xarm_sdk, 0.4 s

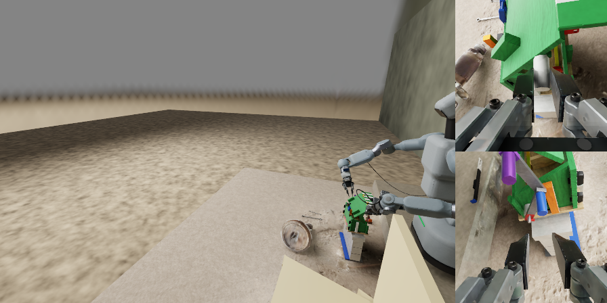R 473 -167 334, -28 68 -68, 96 14 -25, 24. L 387 198 388, 25 -68 -69, -97 -15 -21, 15. Camera 602 1836 1219, 44 -86 -28, -89 -45 0
right.set_servo_cartesian([473.0, -167.1, 334.3, -159.6, -43.2, 83.8])
right.set_gripper_position(202)
left.set_servo_cartesian([386.7, 197.9, 387.9, -163.1, -44.1, -93.2])
left.set_gripper_position(125)

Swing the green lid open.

right.set_servo_cartesian([472.1, -165.1, 333.6, -159.6, -43.2, 83.8])
right.set_gripper_position(198)
left.set_servo_cartesian([392.7, 198.6, 391.8, -164.5, -44.3, -92.7])
left.set_gripper_position(0)
